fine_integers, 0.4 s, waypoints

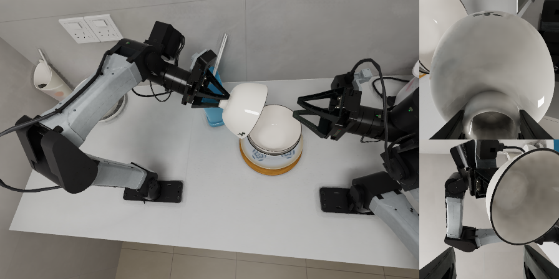R 141 -115 300, 27 96 1, 4 0 -100, 55. L 191 63 266, -23 -88 -41, -10 -39 91, 41. Camera -114 -9 727, 39 18 -90, 8 -98 -16
14054,-11469,29979,-15583,1886,-2451,5495,19102,6271,26646,19779,-2484,-1637,4119

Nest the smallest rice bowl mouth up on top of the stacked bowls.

14395,-9065,31909,-14555,1775,-2309,5572,18839,5890,29576,18567,-2951,-1457,0
